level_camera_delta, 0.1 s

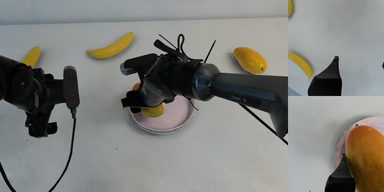R -12 511 391, -18 89 42, 94 3 34, 59. L -235 453 329, -8 92 39, 14 40 -91, 80. Camera 564, -3 78 62, 100 4 0

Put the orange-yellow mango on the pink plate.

R502513498499499498459 L496495504502499499501
